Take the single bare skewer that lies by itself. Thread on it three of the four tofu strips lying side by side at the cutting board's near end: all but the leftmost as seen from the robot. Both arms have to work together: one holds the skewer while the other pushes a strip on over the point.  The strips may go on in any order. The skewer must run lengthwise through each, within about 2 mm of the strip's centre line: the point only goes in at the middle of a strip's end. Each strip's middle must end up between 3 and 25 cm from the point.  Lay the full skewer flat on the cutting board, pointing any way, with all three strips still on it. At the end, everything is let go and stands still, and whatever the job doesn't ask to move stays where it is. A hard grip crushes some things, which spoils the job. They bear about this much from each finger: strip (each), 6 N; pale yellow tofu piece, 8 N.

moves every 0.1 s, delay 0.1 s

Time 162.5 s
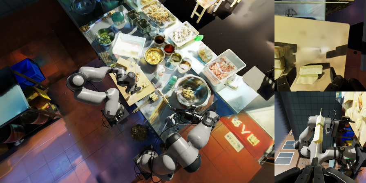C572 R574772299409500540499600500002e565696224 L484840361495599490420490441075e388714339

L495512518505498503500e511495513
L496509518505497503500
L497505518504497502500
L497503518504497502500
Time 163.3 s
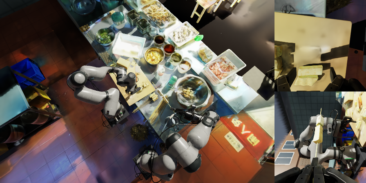C572 R574772299409500540499600500002e565696224 L484843362494599491420490441075e389714342

L498501510503499502500
L498501505
L499501502
hold
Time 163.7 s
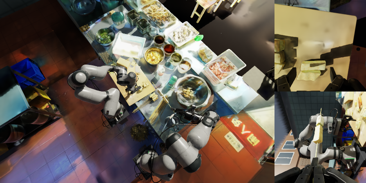C572 R574772299409500541499600500002e565696224 L483843366492600494421490440075e391712343

hold
hold
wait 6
L501506499
L501512499
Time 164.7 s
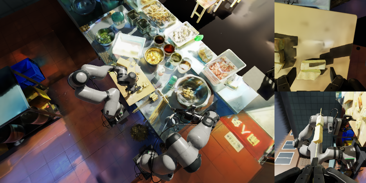C572 R574772299409500541499600500002e565696224 L483843366492599495421490440075e392712344

L501515500
L501514500
L501512502
L500511504
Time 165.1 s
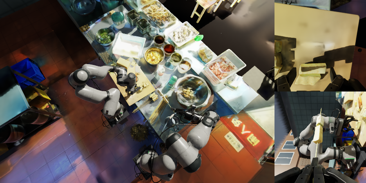C572 R574772299409500541499600500002e565696224 L483847365493600493421490440075e392713346

L500511504
L499511504e507501512
L499510504e507501511
L499507504
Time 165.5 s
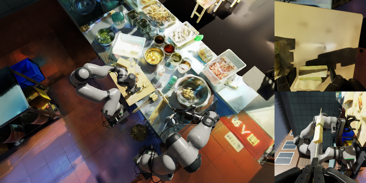C572 R574772299409500541499600500002e565696224 L483850365493600493421490440075e393714350

L500503504
L501501504
L501500504
L501500503
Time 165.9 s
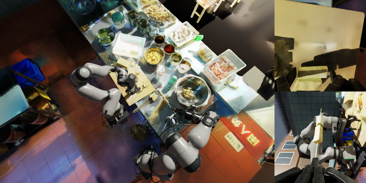C572 R574772299409500541499600500002e565696224 L483851365492600493421490440075e394715351

L501500503
L500500502
hold
hold
hold
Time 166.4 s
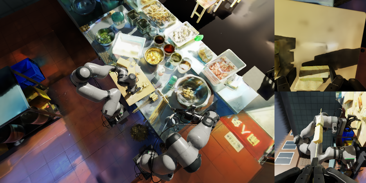C572 R574772299409500541499600500002e565696224 L483851366492600494421490440075e394714351

hold
hold
hold
hold
hold
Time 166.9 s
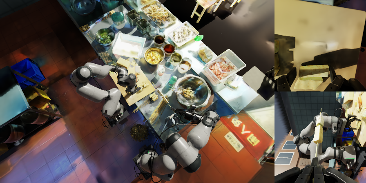C572 R574772299409500541499600500002e565696224 L483851366492600494421490440075e395714351

hold
hold
L501500499500500499489
L501500499500500499489
L500500499500500500492
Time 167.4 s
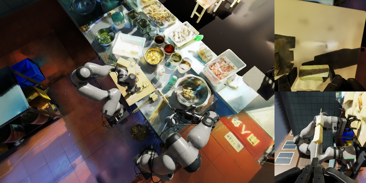C572 R574772299409500541499600500002e565696224 L483851366492600494421490440068e395714351

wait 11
L500501500499500500500
L500501500498500501500
hold
hold
hold
hold
hold
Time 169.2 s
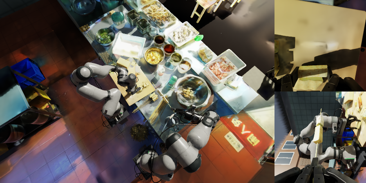C572 R574772299409500541499600500002e565696224 L483852366492599494421490440064e395714352

hold
hold
L500500500499501501500
hold
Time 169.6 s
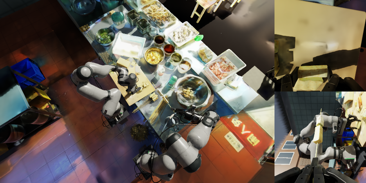C572 R574772299409500541499600500002e565696224 L483852366491599493421489439064e396714353

hold
hold
hold
hold
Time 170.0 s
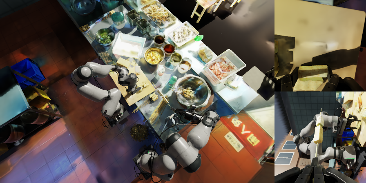C572 R574772299409500541499600500002e565696224 L483852366490599493421488440064e396714353

L500501500499500501500
hold
hold
hold
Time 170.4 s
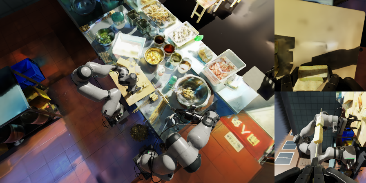C572 R574772299409500541499600500002e565696224 L483852366490599492421487440064e396714354

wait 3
L500500500499500501500
L500500500
hold
hold
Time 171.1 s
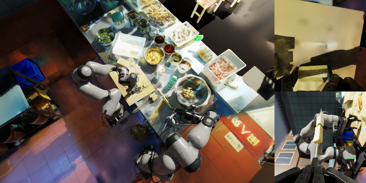C572 R574772299409500541499600500002e565696224 L483852366489599491421486440064e397715354

hold
hold
hold
L500501500499500501500
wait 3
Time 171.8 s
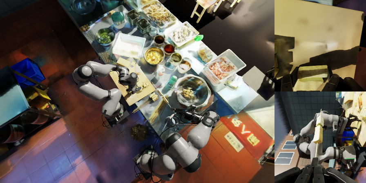C572 R574772299409500541499600500002e565696224 L483852366488599490421485440064e397715355

hold
hold
hold
L500485500500499501500
L500470500
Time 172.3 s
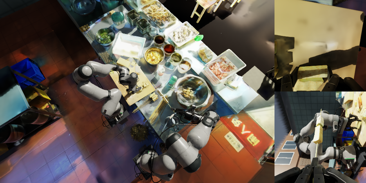C572 R574772299409500541499600500002e565696224 L483852366487599490421484440064e397714355

L500458500500498501500
L500450502501491500500
L499448501501483500500
L498462499502485499500
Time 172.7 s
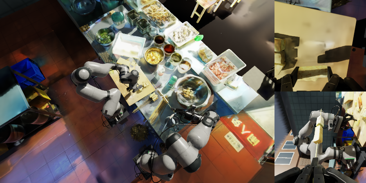C572 R574772299409500541499600500002e565696224 L484842367487598488425482437064e395713350

L501462499502482499500
L505461499502478500500
L505467498502482500500
L509464503502480501500
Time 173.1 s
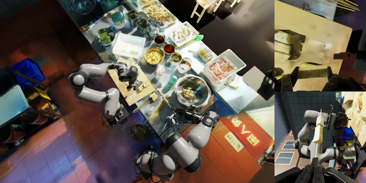C572 R574772299409500541499600500002e565696224 L485831367490598485436482425064e390713342

L511462507502477501500e494502492
L509469506502481502500e496501494
L513467510502479502500
L517465511502477502500
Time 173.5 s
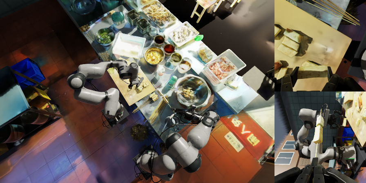C572 R574772299409500541499600500002e565696224 L489821369493598483450482415064e388714340

L514472509502481502500
L518470511502479503500
L521469512502477503500
L517475511502481504500
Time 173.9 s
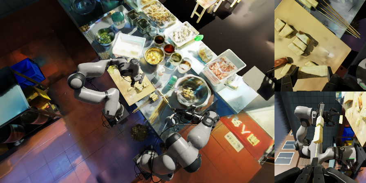C572 R574772299409500541499600500002e565696224 L495813371498598480467481407064e389713341

L519473514503480505500
L520471515503477505500
L516477513503481505500
L518474515503479506500
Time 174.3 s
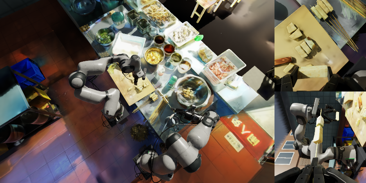C572 R574772299409500541499600500002e565696224 L501805374503598479485480403064e391712343

L520472516502477506500
L516477513503481506500
L519475515503479506500
L522472515503477506500
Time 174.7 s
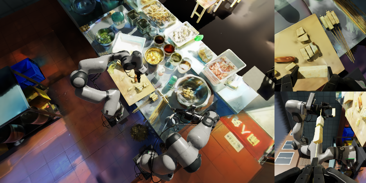C572 R574772299409500541499600500002e565696224 L507797378506598479504478402064e396708344

L518478513503481506500
L522475512503479506500
L525473510502477506500
L521478507503481505500
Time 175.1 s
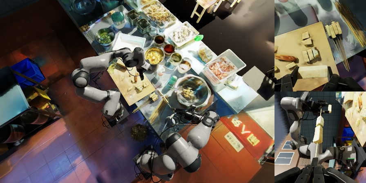C572 R574772299409500541499600500002e565696224 L513790381509597479522477405064e400704344

L524477503503480505500
L525479498503479505500
L524482496503480505500e527477485
L522486492503485505500e525479486
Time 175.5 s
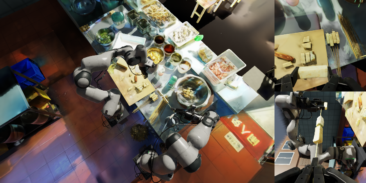C572 R574772299409500541499600500002e565696224 L520782381511597480539477411064e405701343

L520491491503489504500
L518495490504492504500
L516497491504493503500
L514498492504494503500
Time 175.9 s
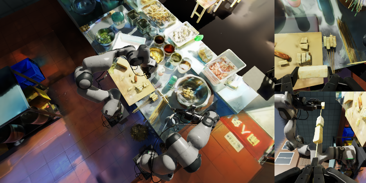C572 R574772299409500541499600500002e565696224 L524778378511597480547477415064e408698341

L513499493503495502500
L513499494503495502500
L513499494503495502500
L513499494503495502500
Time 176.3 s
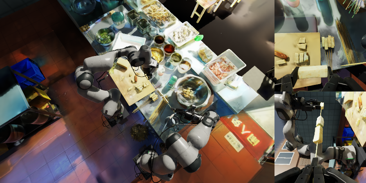C572 R574772299409500541499600500002e565696224 L526777376511597481549478416064e410697341

L512500495504496502500
L510501497504496502500
L508502498504496502500
L507503499503496502500
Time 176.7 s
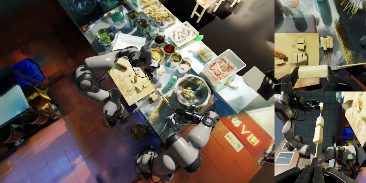C572 R574772299409500541499600500002e565696224 L528776375511598481549478416064e410696341

L507503500503497501500
L506504500503497501500
L506504500503497501500
L505504500503497502500
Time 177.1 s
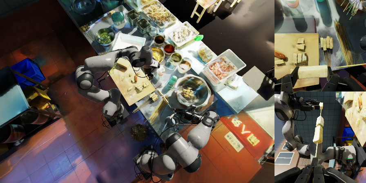C572 R574772299409500541499600500002e565696224 L529776374511598481550478416064e411696341

L503504500502498502500
L501503500
L499502501
L498500501
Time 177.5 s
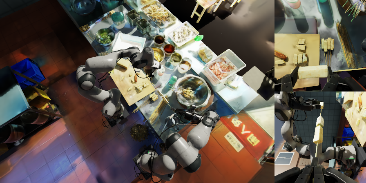C572 R574772299409500541499600500002e565696224 L530777374509598484552481417064e413695340

L498499501
L498499500
hold
L500499498
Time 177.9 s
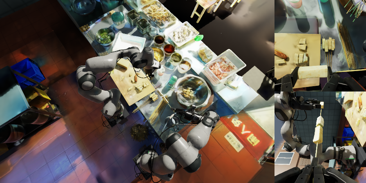C572 R574772299409500541499600500002e565696224 L530777375509598484553482417064e414694339

L500499498
L500499498
L500499498
L500500498
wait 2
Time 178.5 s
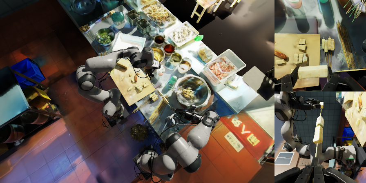C572 R574772299409500541499600500002e565696224 L530777375510598484553481417064e413694339

hold
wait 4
L499500497500499500500
L498500493500497499500
L500500491
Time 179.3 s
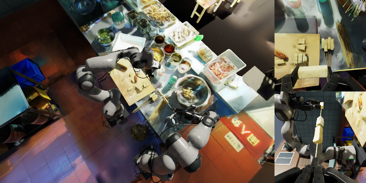C572 R574772299409500541499600500002e565696224 L530777374510598483552481417064e413695339

L501499491500497499500
L502499493501497500500
L503499494501497500500
L503500495501497500500
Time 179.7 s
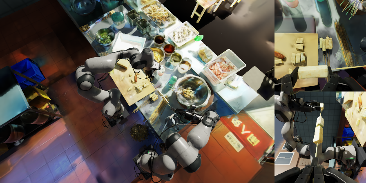C572 R574772299409500541499600500002e565696224 L530777371511598483552480417064e412695339

L503500495500497500500
L504500495500497500500
L504500494500496500500
L505500493500496500500
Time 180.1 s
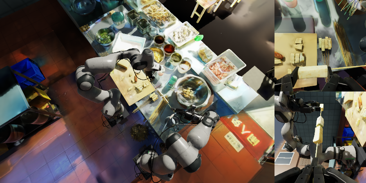C572 R574772299409500541499600500002e565696224 L531777370511598483552480417064e412695339

L506500491500497501500
L508500490500497501500
L509500488500497501500
L511500486500497501500
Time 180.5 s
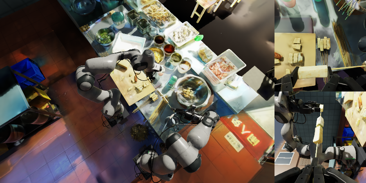C572 R574772299409500541499600500002e565696224 L532776368511598483552480417064e412695339

L511501486500497501500
L510501488501497501500
L510501490501497501500
L509501491501497501500
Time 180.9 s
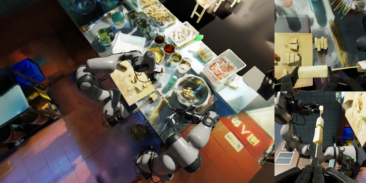C572 R574772299409500541499600500002e565696224 L534776364511598483552480417064e413695339

L509501492500497501500
L509501492500497501500
L508501493500497501500
L506501496501497501500
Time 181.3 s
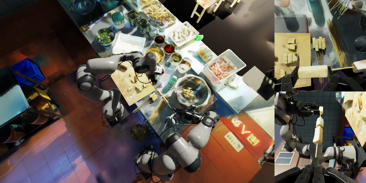C572 R574772299409500541499600500002e565696224 L536776361511598483551480417064e413694339

L505501498501496501500
L504501499501496501500
L504502500501497501500
L503502500501497501500
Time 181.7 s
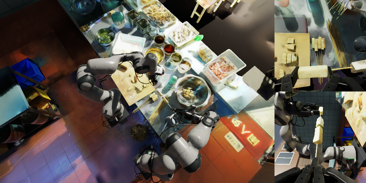C572 R574772299409500541499600500002e565696224 L536776360511598483552480417064e414694339

L503502500
L502501500
hold
hold
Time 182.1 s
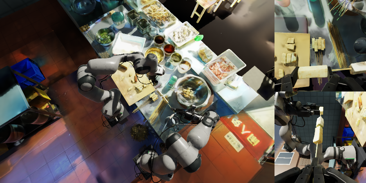C572 R574772299409500541499600500002e565696224 L537776360511598484554481418064e415694339

hold
L499499502
L499499502
L499499502
L499499502
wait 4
L500499500500501500508
L500500500500501500508
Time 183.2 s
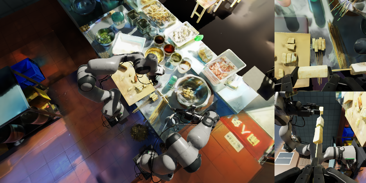C572 R574772299409500541499600500002e565696224 L537776360511598484555481418065e415693339

L500500500500501500506
hold
hold
hold
hold
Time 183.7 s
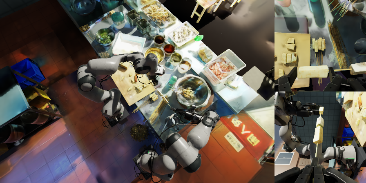C572 R574772299409500541499600500002e565696224 L537776360511598484554481418072e415693339

hold
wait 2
L499496501
L498492501
L499493501
